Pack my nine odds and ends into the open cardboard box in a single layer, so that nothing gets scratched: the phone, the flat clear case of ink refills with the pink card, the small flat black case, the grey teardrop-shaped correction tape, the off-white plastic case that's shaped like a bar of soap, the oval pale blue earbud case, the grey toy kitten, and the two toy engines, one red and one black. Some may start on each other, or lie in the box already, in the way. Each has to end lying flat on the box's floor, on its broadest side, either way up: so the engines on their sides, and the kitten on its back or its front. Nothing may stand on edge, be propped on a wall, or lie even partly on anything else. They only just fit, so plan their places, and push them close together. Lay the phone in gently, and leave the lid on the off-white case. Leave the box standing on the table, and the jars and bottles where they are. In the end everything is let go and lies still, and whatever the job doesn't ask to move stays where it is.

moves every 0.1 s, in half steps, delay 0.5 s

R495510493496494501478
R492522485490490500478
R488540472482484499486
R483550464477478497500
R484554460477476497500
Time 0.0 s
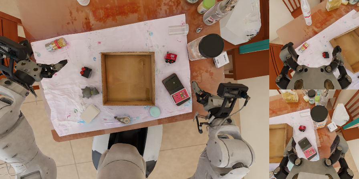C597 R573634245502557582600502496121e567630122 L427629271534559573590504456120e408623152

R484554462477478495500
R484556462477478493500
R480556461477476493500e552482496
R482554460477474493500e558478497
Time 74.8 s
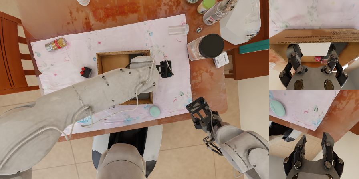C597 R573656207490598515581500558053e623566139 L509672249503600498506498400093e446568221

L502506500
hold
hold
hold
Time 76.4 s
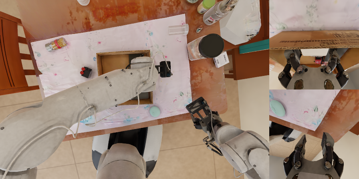C597 R573656207490598515581500558053e623566139 L509675249503600499506498400099e447570220

L500476500
L500458500
L502446500
L477448493
L453456485
L442466480
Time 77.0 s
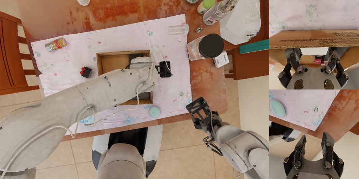C597 R573656207490598515581500558053e623566139 L508673249502600498506498400099e446568221

L440480477e428486503
L434492476500498502500e425496499
L433498470
L461498480
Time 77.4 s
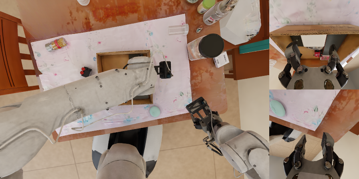C597 R573656207490598515581500558053e623566139 L505665247503600499506498400099e441563222

L459498484502500500479
L446498480502500500479
L427500472500500500486
L457500484e452502489
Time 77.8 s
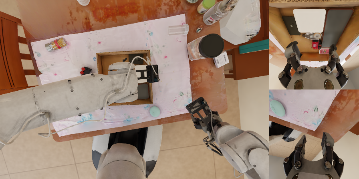C597 R573656207490598515581500558053e623566139 L491662242502600499507499400099e425558223

L457498484e451504485
L448498477
L431500472500498500500
L457500482
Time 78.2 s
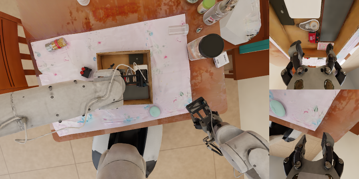C597 R573656207490598515581500558053e623566139 L480661239502600500507500400078e415557221

L457498482
L444496480
L427500474
L459500484e458506474
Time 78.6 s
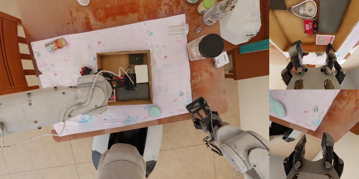C597 R573656207490598515581500558053e623566139 L469661235502600500508500400078e405556218

L461500484500498500500e459510472
L457500482
L451504481
L461504484
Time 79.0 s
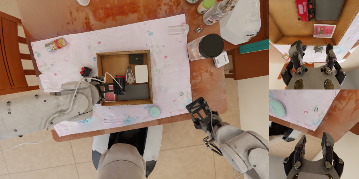C597 R573656207490598515581500558053e623566139 L458661231502600501508500400078e395555213

L470502488
L476500489
L481500493500498500500
L485500494
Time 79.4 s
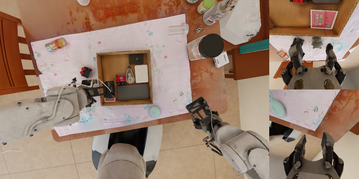C597 R573656207490598515581500558053e623566139 L450662228502600501508501400078e387555207

L487500496
L487500496
L487500496
L487500496
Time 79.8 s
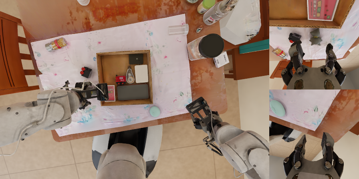C597 R573656207490598515581500558053e623566139 L445662226502600501509500400078e382555203

L491500497
hold
hold
hold
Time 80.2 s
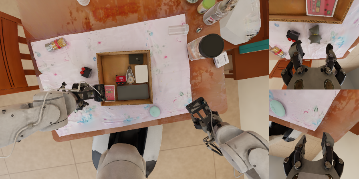C597 R573656207490598515581500558053e623566139 L442662225502600501509500400078e380555201

hold
L500528500
L500558500502498500500
L497570496
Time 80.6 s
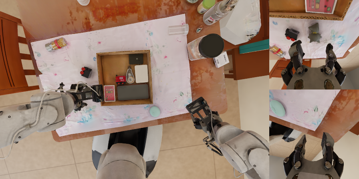C597 R573656207490598515581500558053e623566139 L441662225502600501509500400078e379555200

L497564494
L498538498
L498522498
L500518500
L500518500
L500514498
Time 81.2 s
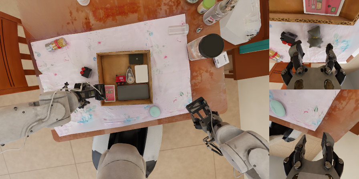C597 R573656207490598515581500558053e623566139 L441673225503600502510502401078e382559203

L500508500500500500460e500512498
L500504500500500500460e497510496
L500500502500500500460
L498500502500500500460
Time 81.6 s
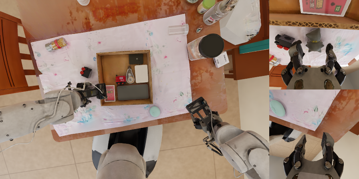C597 R573656207490598515581500558053e623566139 L441677225502600502510501401078e384561205

L498500502500500500460
L498500502500498500460
L500488502
L500476502
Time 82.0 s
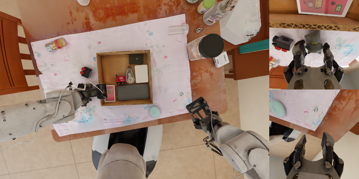C597 R573656207490598515581500558053e623566139 L441678224502600501510501400059e384562205

L502458502498502500490
L502446500494502499490
L505462503
L503486506
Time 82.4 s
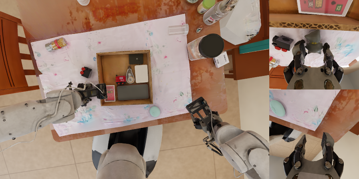C597 R573656207490598515581500558053e623566139 L440678224502600501511501401059e383562204

hold
hold
hold
L502468500
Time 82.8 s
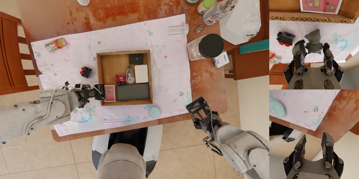C597 R573656207490598515581500558053e623566139 L441670225503600498510498401059e381559202

L504438501500502500490
L521432521502518500490
L533442533502534500490
L540466538502540500490
L538486541502538500490e530504528
L540496538502538500490e533510529
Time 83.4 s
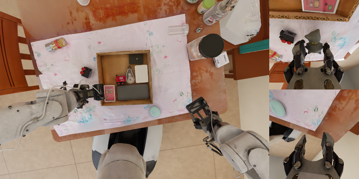C597 R573656207490598515581500558053e623566139 L441664224502600497509497400059e381557202

L540498537502538498490
L542498534500540498490
L540498537500540500490
L540498537500538500490
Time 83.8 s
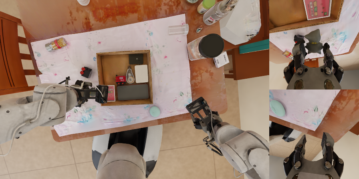C597 R573656207490598515581500558053e623566139 L446657230501600497487498401059e383554204

L540498537500538500490
L540498537500538500490
L540498535500538500490
L540498535500538500490e552484525
